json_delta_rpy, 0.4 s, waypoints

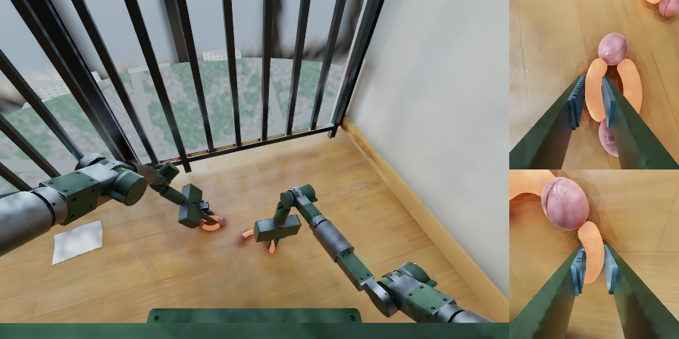R 513 -66 21, -7 11 -99, 25 -96 -12, 20. L 626 181 22, 5 -52 -85, -100 -9 0, 20. Base. Camera 143 2 922, 63 0 -77, 0 -100 0

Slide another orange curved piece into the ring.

{"right": {"position": {"x": -3.2, "y": 2.9, "z": -0.8}, "rotation": {"roll": 0.5, "pitch": 0.0, "yaw": -10.0}, "grip": 0.05}, "left": {"position": {"x": -18.5, "y": -4.0, "z": 0.9}, "rotation": {"roll": -0.4, "pitch": 0.1, "yaw": 1.1}, "grip": 0.05}}
